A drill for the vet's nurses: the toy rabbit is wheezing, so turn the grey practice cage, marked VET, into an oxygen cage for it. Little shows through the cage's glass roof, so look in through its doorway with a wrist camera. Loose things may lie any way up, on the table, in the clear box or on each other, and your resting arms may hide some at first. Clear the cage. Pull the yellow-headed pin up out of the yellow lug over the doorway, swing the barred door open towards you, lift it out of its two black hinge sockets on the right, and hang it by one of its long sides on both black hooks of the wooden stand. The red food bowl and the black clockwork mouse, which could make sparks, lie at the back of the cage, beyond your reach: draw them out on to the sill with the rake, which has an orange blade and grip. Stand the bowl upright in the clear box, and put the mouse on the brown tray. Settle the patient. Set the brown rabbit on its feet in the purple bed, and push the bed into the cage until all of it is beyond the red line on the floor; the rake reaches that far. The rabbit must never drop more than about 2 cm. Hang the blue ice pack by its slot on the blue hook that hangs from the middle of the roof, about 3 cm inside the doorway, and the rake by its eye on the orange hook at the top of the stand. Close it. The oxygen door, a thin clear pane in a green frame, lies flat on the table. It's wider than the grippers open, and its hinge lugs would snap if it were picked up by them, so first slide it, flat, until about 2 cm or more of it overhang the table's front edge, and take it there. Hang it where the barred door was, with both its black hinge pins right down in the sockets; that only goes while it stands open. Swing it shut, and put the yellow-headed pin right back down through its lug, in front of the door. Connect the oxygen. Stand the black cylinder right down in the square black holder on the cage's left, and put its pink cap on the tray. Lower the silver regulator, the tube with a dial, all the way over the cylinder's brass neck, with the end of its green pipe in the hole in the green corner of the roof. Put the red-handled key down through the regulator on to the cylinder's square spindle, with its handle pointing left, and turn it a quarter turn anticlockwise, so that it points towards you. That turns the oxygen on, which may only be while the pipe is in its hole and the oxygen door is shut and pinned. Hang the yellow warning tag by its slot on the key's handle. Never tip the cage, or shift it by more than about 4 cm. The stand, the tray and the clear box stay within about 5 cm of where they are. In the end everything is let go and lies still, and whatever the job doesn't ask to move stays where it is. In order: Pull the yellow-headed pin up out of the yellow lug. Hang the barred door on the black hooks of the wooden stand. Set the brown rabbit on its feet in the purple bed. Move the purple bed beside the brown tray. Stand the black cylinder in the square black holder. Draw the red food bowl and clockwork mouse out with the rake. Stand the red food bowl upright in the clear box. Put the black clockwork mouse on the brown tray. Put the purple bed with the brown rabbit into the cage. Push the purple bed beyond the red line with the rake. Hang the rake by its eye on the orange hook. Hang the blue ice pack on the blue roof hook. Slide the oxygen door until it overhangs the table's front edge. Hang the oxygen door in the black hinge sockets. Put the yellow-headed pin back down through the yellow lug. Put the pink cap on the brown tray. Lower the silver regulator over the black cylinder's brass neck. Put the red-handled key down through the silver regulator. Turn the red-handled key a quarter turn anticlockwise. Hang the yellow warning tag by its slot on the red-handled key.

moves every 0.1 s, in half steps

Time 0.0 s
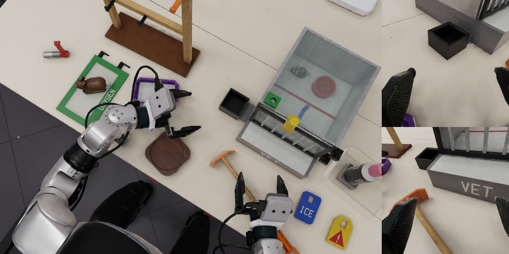C576 R540696271502530595598517492083e520688189 L505699308592533522527491404082e433686263

R512454497505500492460
R523406495508498487460
R532370494512498482465
R532366491512498482484
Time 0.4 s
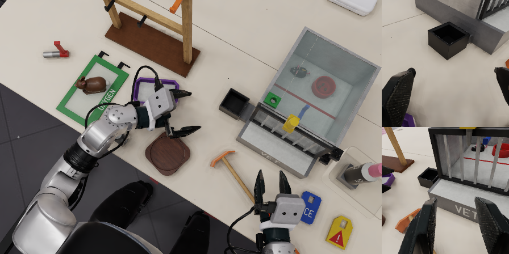C576 R543679271503524597599510495037e527686193 L505699308592533522527491404082e433686263

R535372491511500483494
R536376493511500483500
R527424511503502491500e561456534
R518472524e535470513
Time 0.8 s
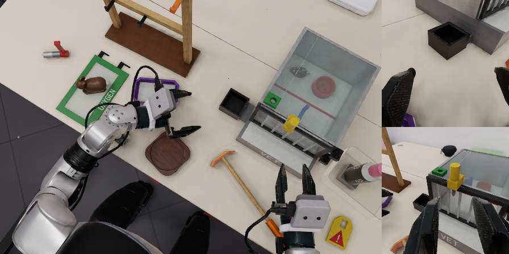C576 R548660272505518598600499495034e539680202 L505699308592533522527491404082e433686263

R507502533498500504500
R504498536
R507496529
R513494523
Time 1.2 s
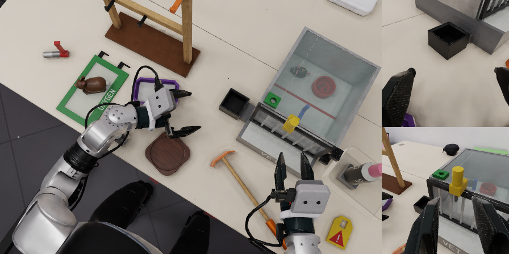C576 R548661277503518598600501497034e541679204 L505699308592533522527491404082e433686263

R510494520
R512494518
R510494520e507492503
R509494518503504498500e507492503
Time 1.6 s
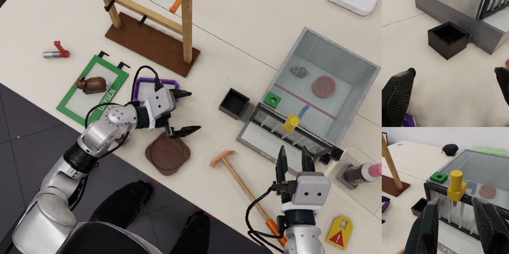C576 R549661280504519598600500496034e541678205 L505699308592533522527491404082e433686263

R508494512
R504492507
R508494502
R508494502
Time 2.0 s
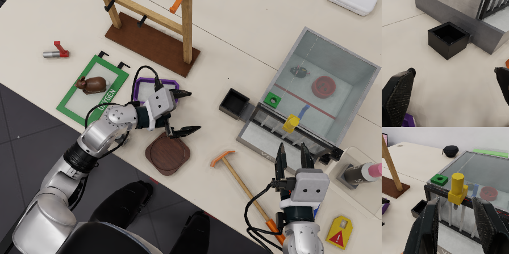C576 R549661281504518598600500496034e542677205 L505699308592533522527491404082e433686263

R510494501
R510494501
R510494501
R510494501
R509494499
R509494499
R509494499
R507492500
R507492500
R507492500
R507492500
R507492500
R507494500
R507496500
R504498499
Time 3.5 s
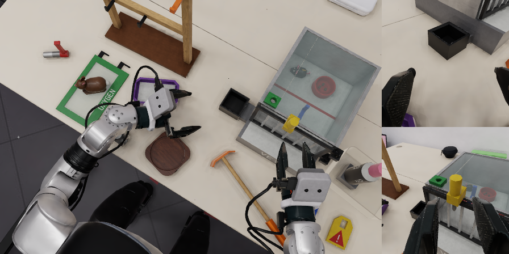C576 R549660281504517598600500496034e542677206 L505699308592533522527491404082e433686263

R504498499
hold
hold
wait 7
R500502519
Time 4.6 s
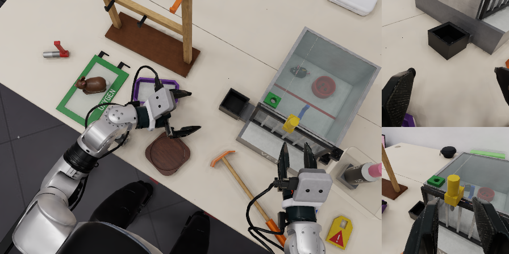C576 R550660282505517598600500495034e542677206 L505699308592533522527491404082e433686263

R501506538
R498512549
R497516547
R497514540
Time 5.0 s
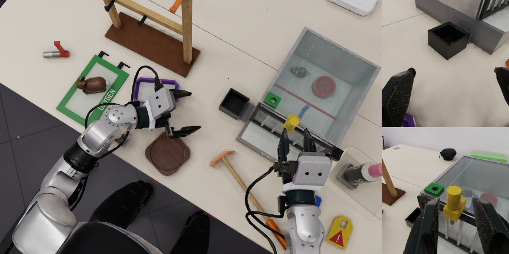C576 R550661289505516599600500495034e542677210 L505699308592533522527491404082e433686263

R497512535
R497508521
R495506510
R495502503500498500466
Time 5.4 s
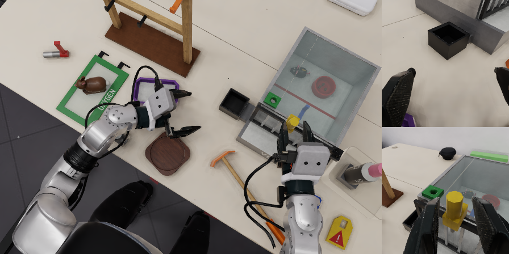C576 R551662292505517598600500495027e542676213 L505699308592533522527491404082e433686263

R494500502500498500466
R494500502500498500480
R496502501500498500484
R494502502500498500484
R496500501500498500484
R496476501
